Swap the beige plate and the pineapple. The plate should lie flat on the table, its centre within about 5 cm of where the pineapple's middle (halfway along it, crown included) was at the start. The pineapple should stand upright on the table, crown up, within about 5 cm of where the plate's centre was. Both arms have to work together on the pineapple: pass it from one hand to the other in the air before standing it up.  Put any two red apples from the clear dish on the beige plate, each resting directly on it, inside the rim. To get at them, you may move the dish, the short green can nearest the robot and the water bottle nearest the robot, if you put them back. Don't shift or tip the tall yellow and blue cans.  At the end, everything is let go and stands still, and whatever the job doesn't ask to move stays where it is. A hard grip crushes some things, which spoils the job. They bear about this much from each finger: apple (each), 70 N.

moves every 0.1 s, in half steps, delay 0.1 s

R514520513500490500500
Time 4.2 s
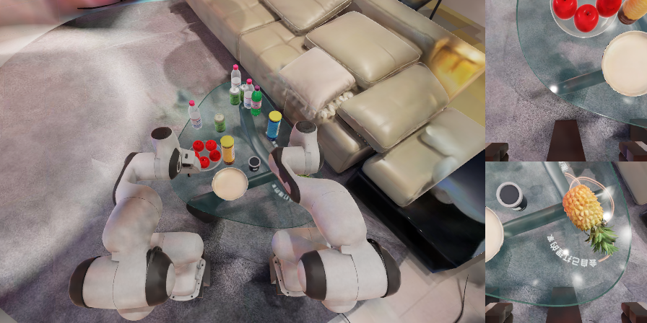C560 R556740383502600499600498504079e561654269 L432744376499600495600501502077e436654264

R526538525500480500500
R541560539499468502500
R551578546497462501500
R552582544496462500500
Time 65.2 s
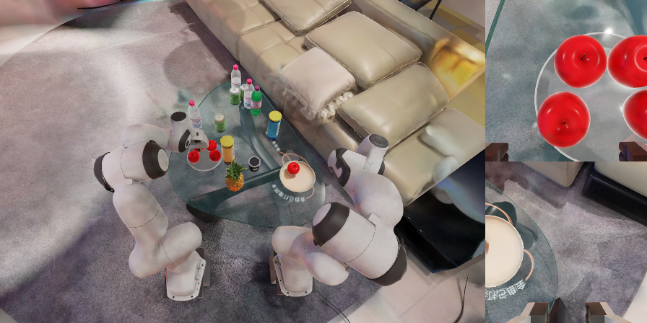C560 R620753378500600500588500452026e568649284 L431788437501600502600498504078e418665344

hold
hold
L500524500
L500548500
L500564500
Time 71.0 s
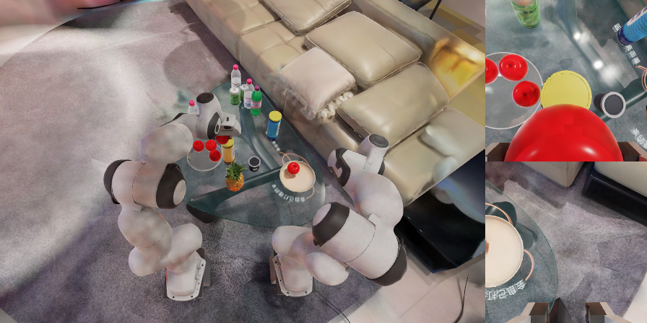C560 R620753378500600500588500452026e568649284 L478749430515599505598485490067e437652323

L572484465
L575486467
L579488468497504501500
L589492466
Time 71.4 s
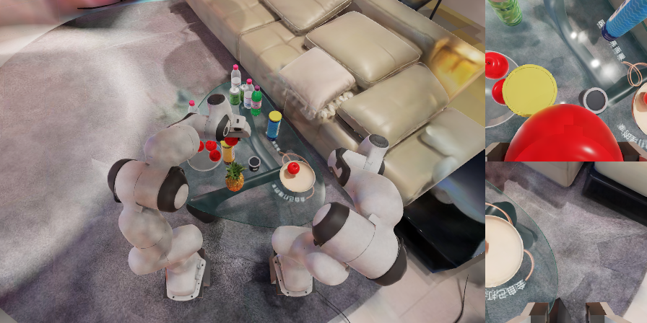C560 R620753378500600500588500452026e568649284 L489748426516599505598485488067e439652322

L573494472
L576502474497506501500
L577510477497506501500
L588518477497508501500
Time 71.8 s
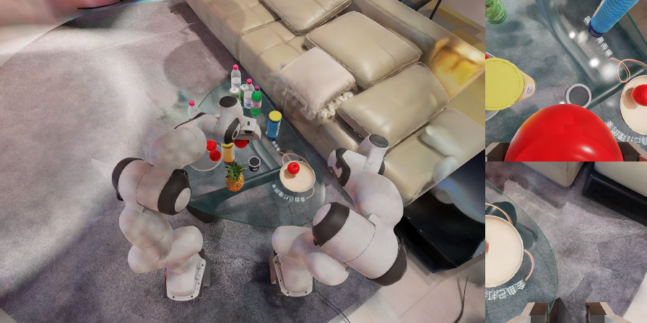C560 R620753378500600500588500452026e568649284 L500747423515599505598486486067e441652322

L575516482496506500500
L579522482496506498500
L581526483498506499500
L589532480
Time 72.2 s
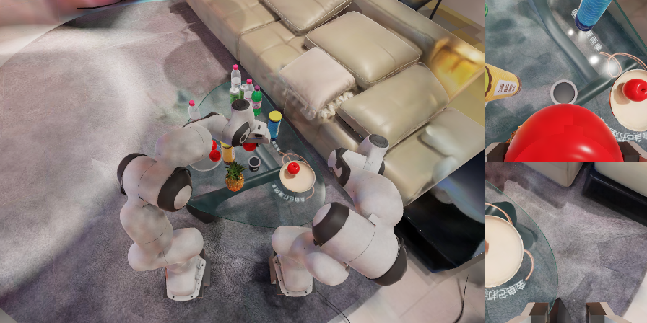C560 R620753378500600500588500452026e568649284 L511749419513599504598487483067e442653326

L575526482
L577532483498504499500
L577536483497506501500
L584542482499506502500
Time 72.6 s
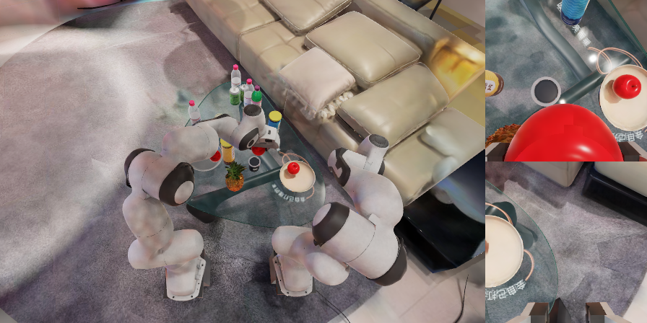C560 R620753378500600500588500452026e568649284 L521754416513599504597488481067e444656331

L569536486
L569540484497504501500
L569546484
L577552483499504502500
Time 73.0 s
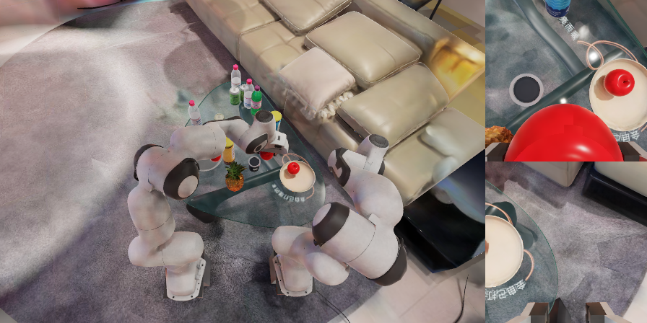C560 R620753378500600500588500452026e568649284 L531760413511599504597490479067e447659337

L566542487
L567546485497504501500
L569548486499504502500
L573556486499506502500
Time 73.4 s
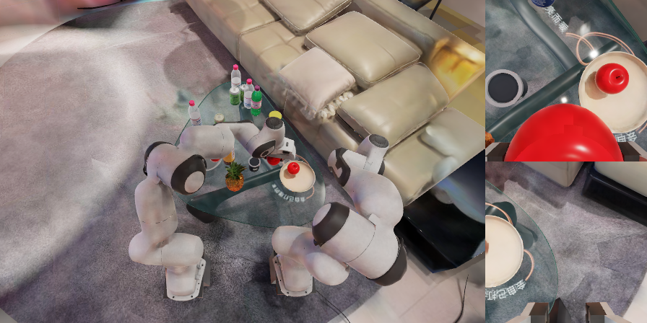C560 R620753378500600500588500452026e568649284 L540767410509600503597492477067e451664343

L563544488
L566548487499504502500
L568550488499504502500
L574556484
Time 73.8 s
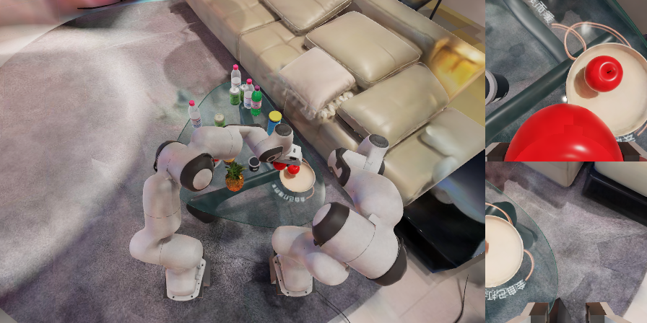C560 R620753378500600500588500452026e568649284 L548775407507600503597494475067e457669348

L561544487499504502500
L564546486
L568548488499504502500
L573554486498504504500
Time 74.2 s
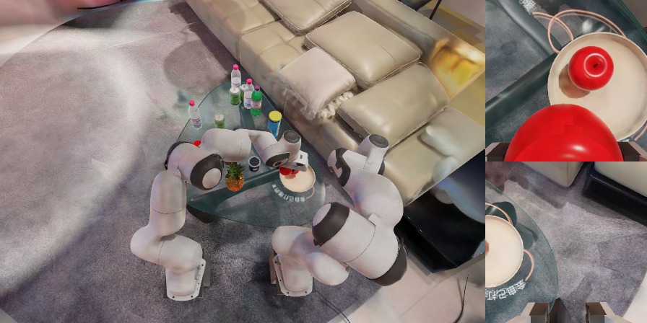C560 R620753378500600500588500452026e568649284 L556783404505600502596495473067e463676351

L561542489
L563546488498504504500
L563548488498504504500
L553538491
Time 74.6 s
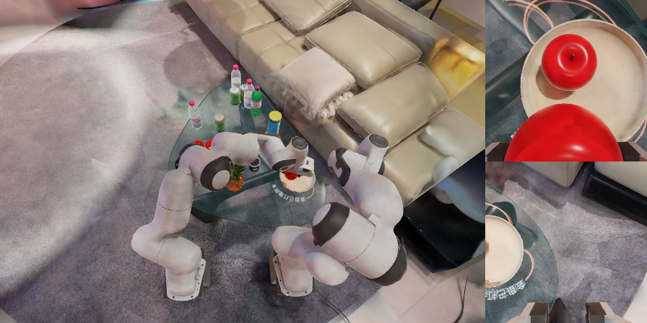C560 R620753378500600500588500452026e568649284 L565791401504600502596496471067e470682353

L550536492498502504500
L545534493
L539530496500502504500
L535530496
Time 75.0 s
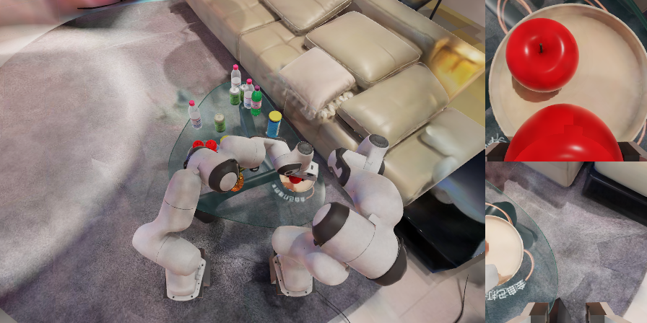C560 R620753378500600500588500452026e568649284 L570798400503600501595498470067e475689355

L528518497
L522516499
L517514501
L514512502
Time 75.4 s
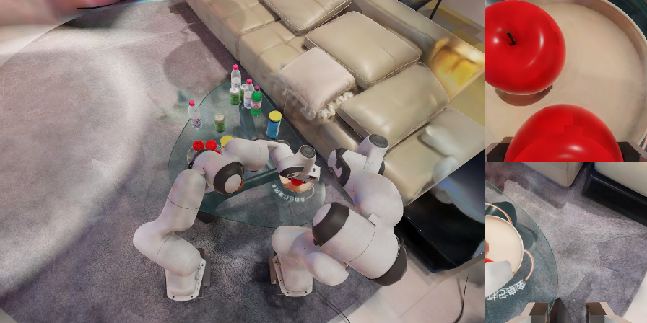C560 R620753378500600500588500452026e568649284 L573802399502600502595499469067e478693355

L513508501
L513508500
L513508500
L513508500
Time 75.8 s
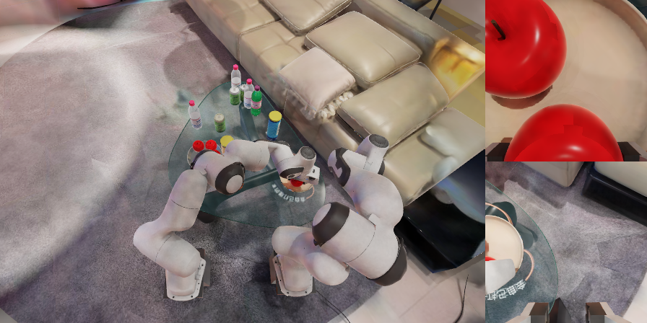C560 R620753378500600500588500452026e568649284 L573806399501600501595499470067e479695356

L515510501
L515504501
L515498501
L515498501
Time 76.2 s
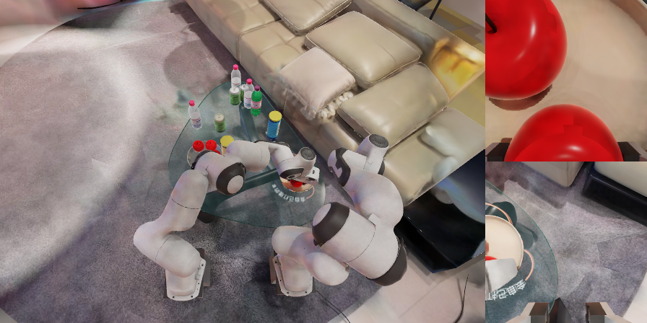C560 R620753378500600500588500452026e568649284 L573807399500600501595500470067e480696356

L513498500
L513498500
L513498500
L513498500501500498514
L509500500501500498511
L504500500500500500509
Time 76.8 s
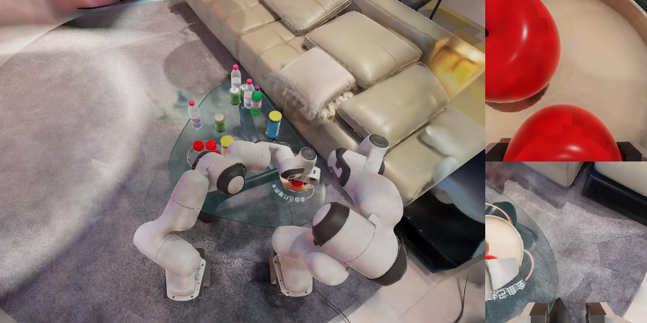C560 R620753378500600500588500452026e568649284 L574807399501600502595499470074e481697356

hold
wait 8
L499474497
L499448497
L491422496
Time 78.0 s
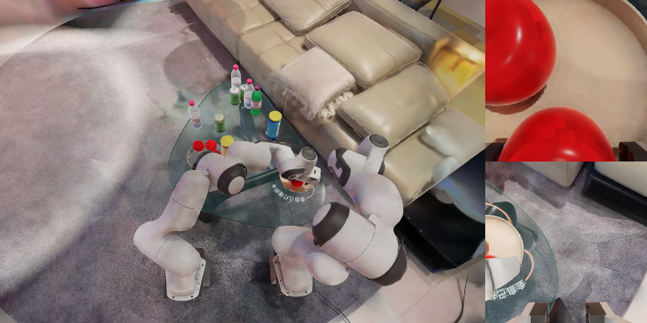C560 R620753378500600500588500452026e568649284 L575807399501600502595499470078e481696355

L482400492
L461390484
L438390477496500503500
L404390468496498505500
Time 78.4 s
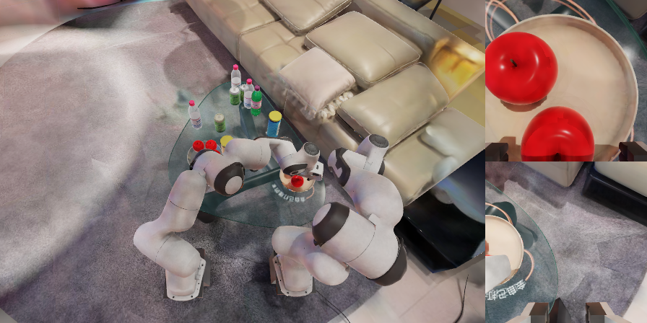C560 R620753378500600500588500452026e568649284 L575796401502600504596499471078e478690353

L379390461496498505500
L360388454495498506500
L385418457497502505500
L380418455499502506500
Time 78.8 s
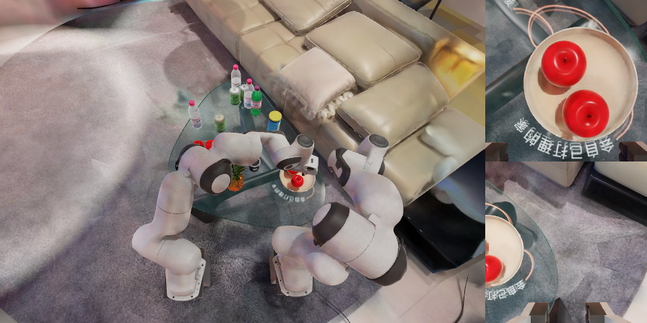C560 R620753378500600500588500452026e568649284 L566783400502600503597499474078e470678350

L374420452497500505500
L360412450497500505500
L345408454499498506500
L375432459501500507500
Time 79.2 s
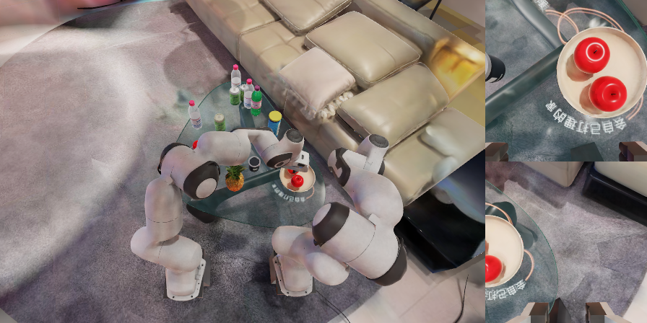C560 R620753378500600500588500452026e568649284 L550769397501600502597500477078e460665340

L372434458501500507500
L382446456499500506500
L381450457
L378452463499500506500
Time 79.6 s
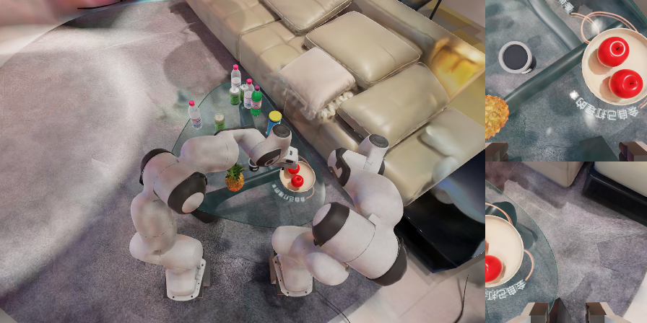C560 R620753378500600500588500452026e568649284 L536758395500600502598501479078e453655326

L403466466
L403468466500500504500
L401468467500498504500
L389466468
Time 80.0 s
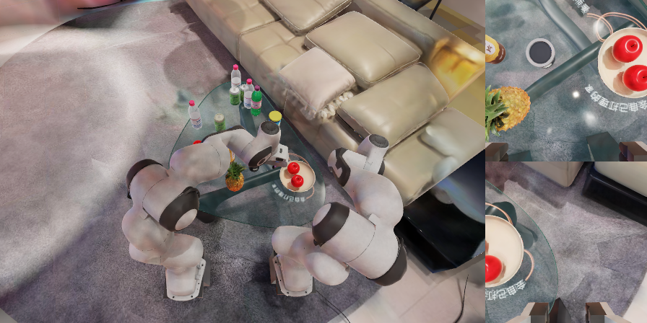C560 R620753378500600500588500452026e568649284 L524752393499600503598501480078e449651314

L404474473
L400472473500498504500
L398472472
L389470472498498504500
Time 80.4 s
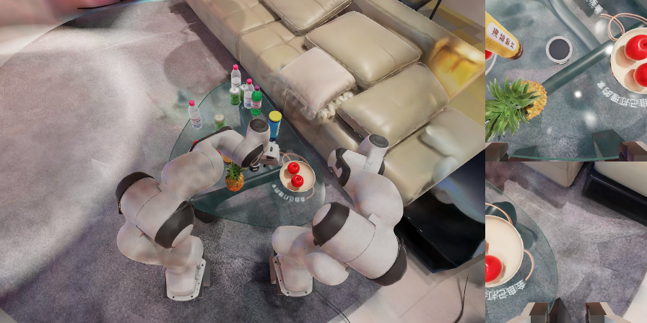C560 R620753378500600500588500452026e568649284 L514747392498600503598502482078e447649303

L406478474
L404478475499498502500
L401478471
L390476471497498501500
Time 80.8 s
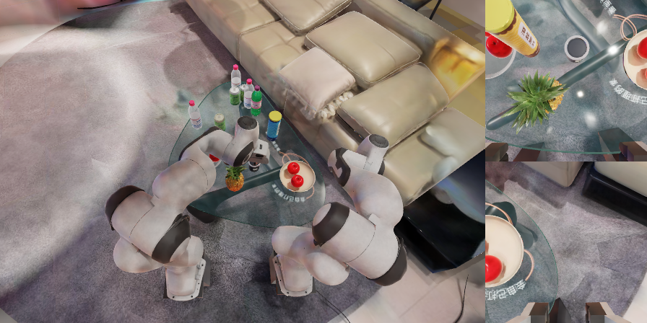C560 R620753378500600500588500452026e568649284 L503742391498600503599503483078e445648294

L407482472
L405482471498498499500
L403482470498498499500
L395480471498496499500
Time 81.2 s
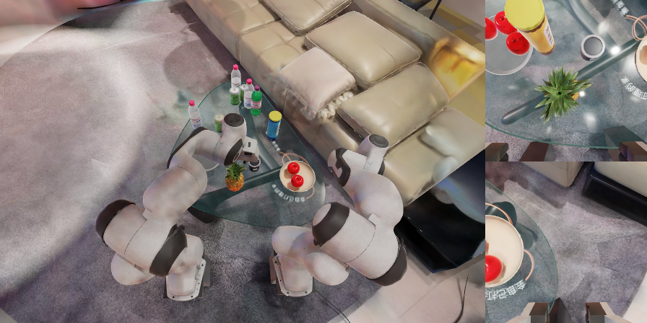C560 R620753378500600500588500452026e568649284 L491737391497600503599503485078e443648286

L412486472
L410486471
L408486470496498498500
L397484470
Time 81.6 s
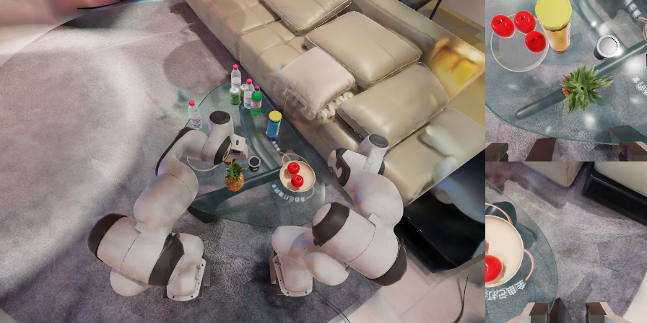C560 R620753378500600500588500452026e568649284 L480733390497600503599503487078e441649280

L416490472
L412490470496498498500
L411490469
L399488470498498499500
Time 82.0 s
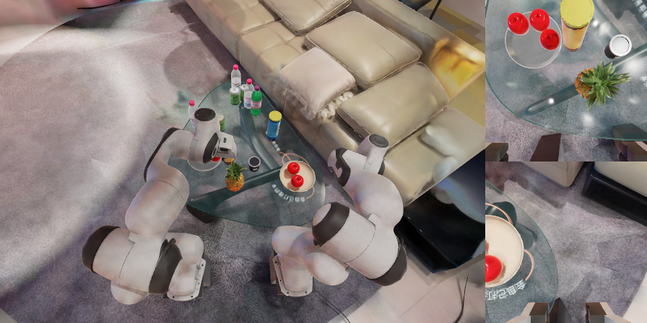C560 R620753378500600500588500452026e568649284 L468730389498600502599502489078e440650275

L416492472
L412492472
L408492470497500501500
L403490470
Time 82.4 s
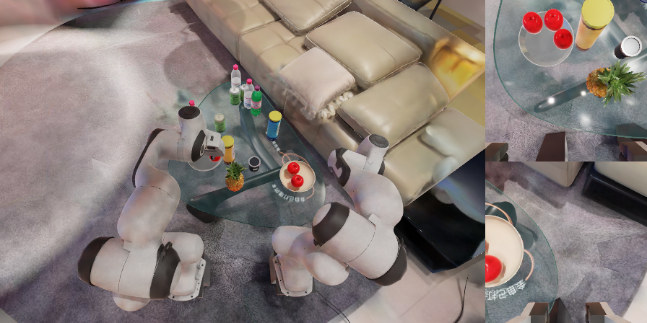C560 R620753378500600500588500452026e568649284 L457726389499600502600501491078e440652271

L419496471
L428498471496500498500
L438500471
L442502473
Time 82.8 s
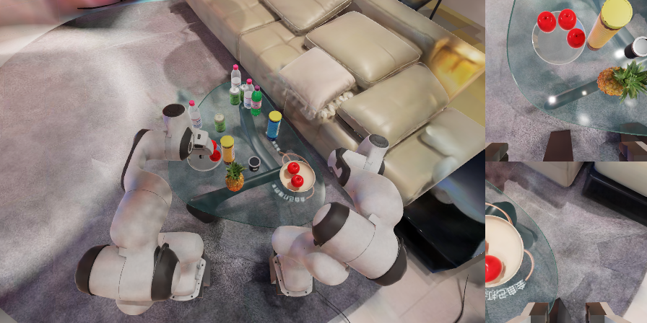C560 R620753378500600500588500452026e568649284 L446723388500600502600500493078e439652268

L448502474
L455504474
L465506475
L469506477
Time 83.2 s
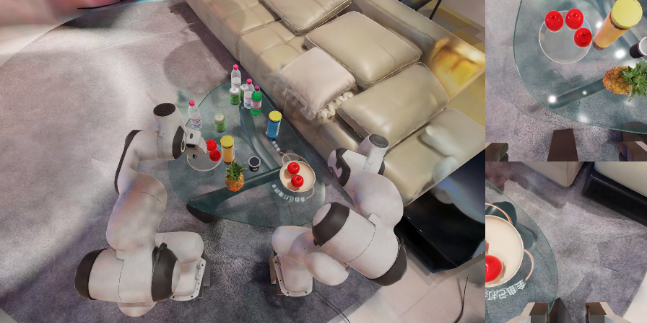C560 R620753378500600500588500452026e568649284 L440722387501600502600500494078e439653267

L472506476
L471506477
L469504477497502501500
L469504477
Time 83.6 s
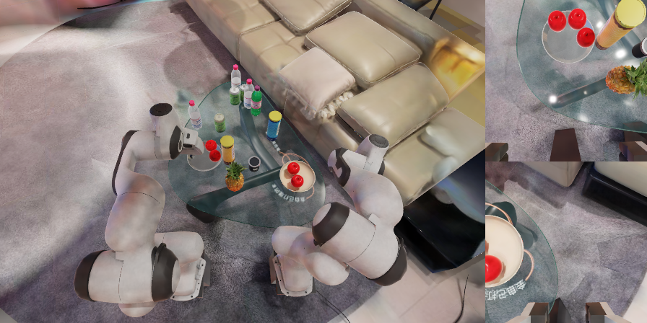C560 R620753378500600500588500452026e568649284 L438722387500600502600500494078e439653267

L475504477
L480506477
L486508478
L488508479
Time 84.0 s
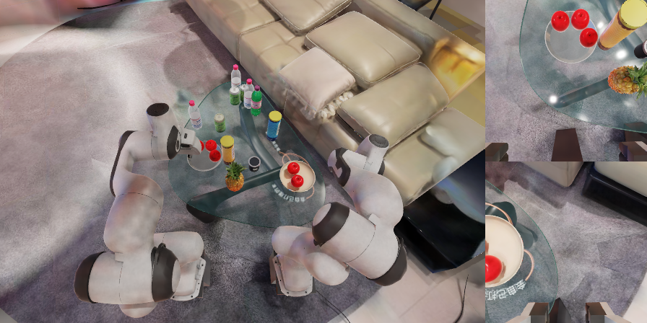C560 R620753378500600500588500452026e568649284 L436721387500600502600500494078e439653267

L488508479
L488508479
L489508482
L492508485
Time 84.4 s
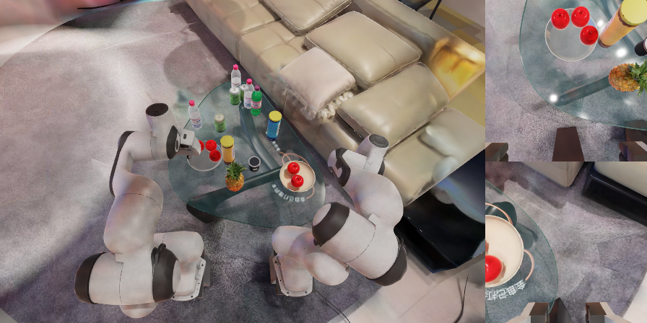C560 R620753378500600500588500452026e568649284 L435721386500600501600500493078e439653266

L496506489
L500504496
hold
hold
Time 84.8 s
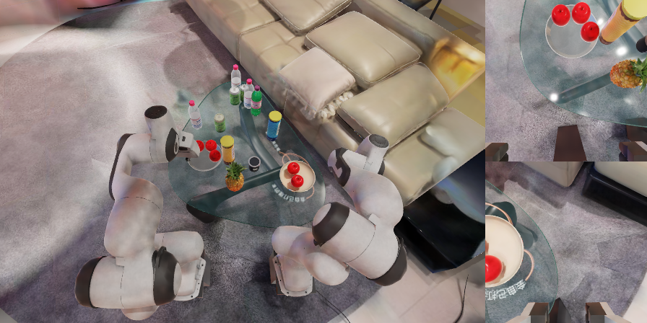C560 R620753378500600500588500452026e568649284 L434722384500600501600500493078e440654265

hold
hold
hold
hold
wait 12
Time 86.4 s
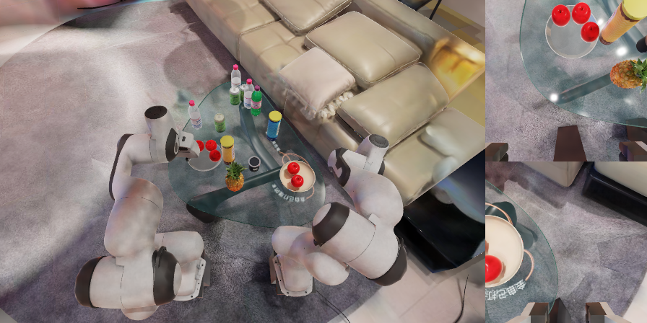C560 R620753378500600500588500452026e568649284 L434722384500600501600500493078e440654265

hold
hold
hold
hold
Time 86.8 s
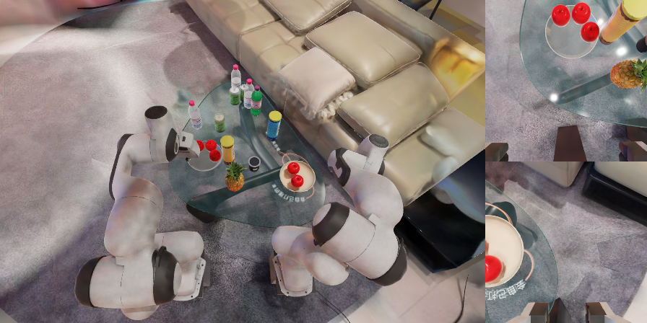C560 R620753378500600500588500452026e568649284 L434723384500600501600500493078e440654265

done
